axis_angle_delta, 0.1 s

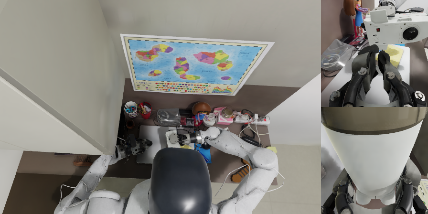R 348 -17 164, -20 97 -13, 9 15 98, 76. L 330 99 169, 32 -95 5, -95 -32 2, 0. Camera 68 41 1277, 41 1 -91, 6 -100 1

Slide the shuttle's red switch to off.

right position: -0.1 0.0 -0.1; rotation: 0.58 -0.80 0.17 2.9; gripper: 3.6
left position: 0.6 -1.3 0.1; rotation: -0.14 -0.17 -0.98 3.1
